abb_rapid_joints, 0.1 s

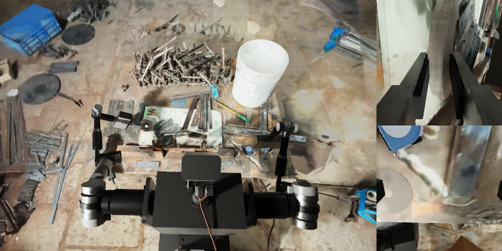R joints 121 -74 -85 -105 15 136 -2, 400 -412 130, 1 0 -100, 1 -100 0, 82. L joints -125 -76 82 -51 -65 98 7, 605 393 70, 8 -86 -51, 4 -51 86, 13. Camera -158 24 1364, 51 2 -86, 2 -100 -1
T_ROB_R: MoveAbsJ [120.6,-74.5,-84.6,-104.5,15.2,135.5,-2.4], vmax, fine, tool0;
T_ROB_R: g_MoveTo 81.7;
T_ROB_L: MoveAbsJ [-125.2,-76.1,81.9,-51.2,-65.3,97.7,6.6], vmax, fine, tool0;
T_ROB_L: g_MoveTo 13.2;

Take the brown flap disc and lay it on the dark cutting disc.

T_ROB_R: MoveAbsJ [121.1,-75.3,-84.5,-103.9,15.2,135.5,-2.1], vmax, fine, tool0;
T_ROB_L: MoveAbsJ [-124.3,-76.8,81.7,-54.0,-65.1,98.0,4.8], vmax, fine, tool0;
T_ROB_L: g_MoveTo 0.0;
